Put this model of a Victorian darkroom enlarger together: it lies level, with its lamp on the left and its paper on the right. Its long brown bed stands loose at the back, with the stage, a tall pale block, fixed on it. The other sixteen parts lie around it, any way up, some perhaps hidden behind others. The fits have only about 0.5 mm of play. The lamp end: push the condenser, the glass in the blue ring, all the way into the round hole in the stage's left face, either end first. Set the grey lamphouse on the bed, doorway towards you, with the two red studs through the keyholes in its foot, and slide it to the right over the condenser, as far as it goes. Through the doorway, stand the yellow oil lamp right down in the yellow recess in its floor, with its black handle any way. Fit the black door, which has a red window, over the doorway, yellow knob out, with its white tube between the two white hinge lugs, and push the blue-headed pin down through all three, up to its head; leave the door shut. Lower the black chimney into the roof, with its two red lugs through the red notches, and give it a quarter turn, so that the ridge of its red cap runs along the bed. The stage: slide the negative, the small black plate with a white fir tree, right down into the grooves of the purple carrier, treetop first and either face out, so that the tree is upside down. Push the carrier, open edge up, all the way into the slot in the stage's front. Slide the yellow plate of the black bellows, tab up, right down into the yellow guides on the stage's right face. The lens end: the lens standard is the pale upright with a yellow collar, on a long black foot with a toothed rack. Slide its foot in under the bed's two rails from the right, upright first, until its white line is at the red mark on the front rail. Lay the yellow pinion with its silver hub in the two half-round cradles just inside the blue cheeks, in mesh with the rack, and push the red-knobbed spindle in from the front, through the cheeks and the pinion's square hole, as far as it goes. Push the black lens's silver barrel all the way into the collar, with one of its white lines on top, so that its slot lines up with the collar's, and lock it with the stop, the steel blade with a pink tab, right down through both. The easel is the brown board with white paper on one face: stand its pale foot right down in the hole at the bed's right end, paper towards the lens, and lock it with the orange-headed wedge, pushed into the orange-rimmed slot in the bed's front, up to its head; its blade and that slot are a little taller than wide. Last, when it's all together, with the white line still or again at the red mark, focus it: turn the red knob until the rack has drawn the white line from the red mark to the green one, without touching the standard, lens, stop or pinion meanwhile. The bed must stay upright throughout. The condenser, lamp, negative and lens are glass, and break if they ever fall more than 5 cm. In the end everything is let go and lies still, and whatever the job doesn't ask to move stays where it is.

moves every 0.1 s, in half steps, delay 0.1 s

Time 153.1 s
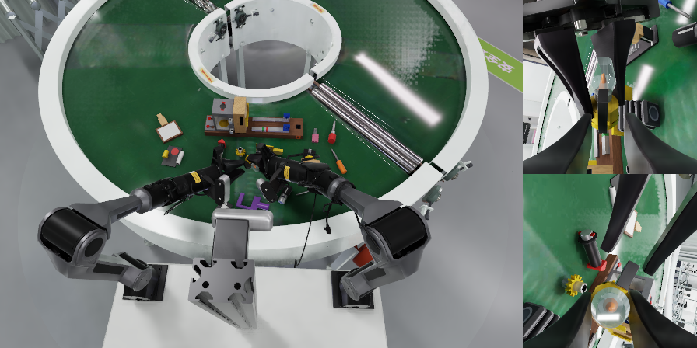C562 R496698367427547549459412525028 L490696361579532551495588452025

L516490505504504498500
L514488501504504498500
L514486499504504498500
L512488499504504498500
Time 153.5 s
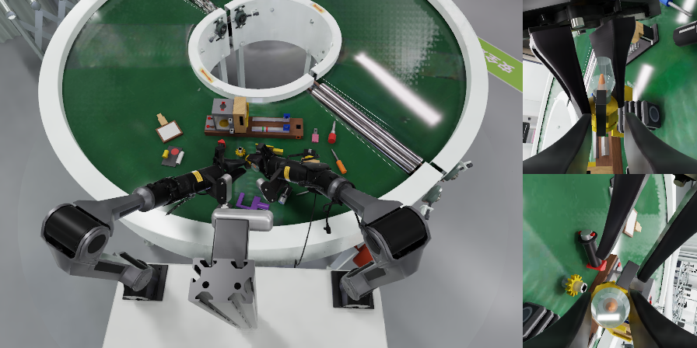C562 R496698367427547549459412525028 L491697362579533552495588452025

L512488501504504498500
L510490502
L506494498502504498475
L504496498502504498475
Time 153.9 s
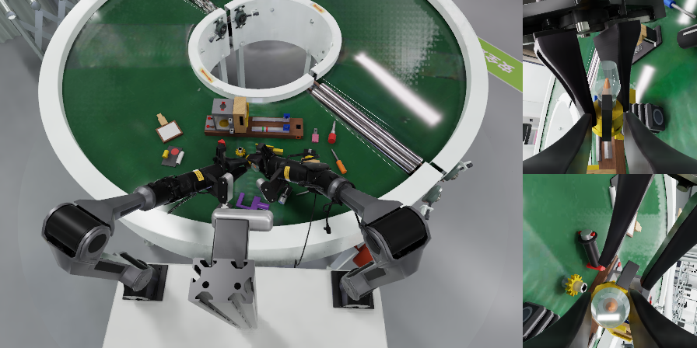C562 R496698367427547549459412525028 L492696362580532551495588453018

L504496498502502498489
L504498496500502498494
L502498496500502498494
L502498496500502498494
L502498496
L502498496
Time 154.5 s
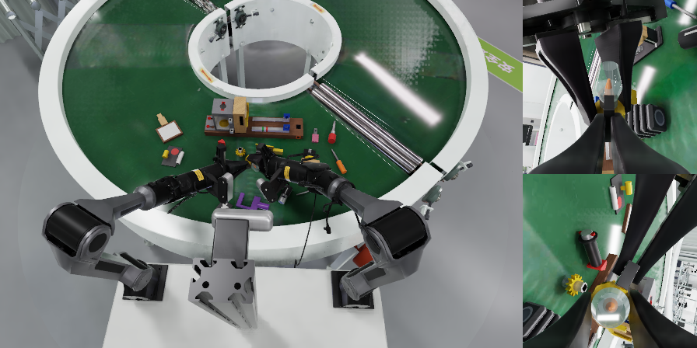C562 R496698367427548549459412525028 L492696362580531551495588454007

L502498496
L502498498
L502498498
L502498498
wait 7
R500500500500502500515
R500500500500502500515
R500500500500500500512
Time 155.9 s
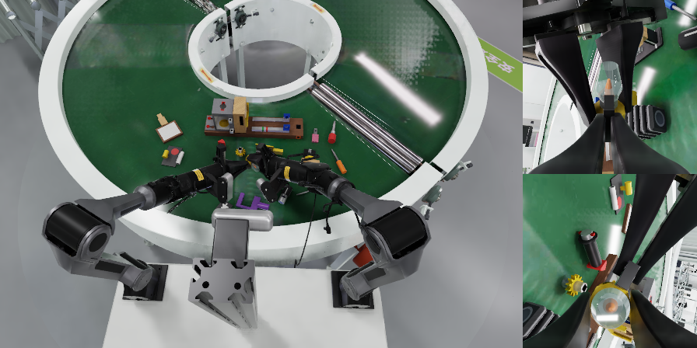C562 R496698367427547549460412525035 L493695362581530550496588453007

L492506506502498506494
L490508508502496506494
L490508508502496506494
L490508508502496506494
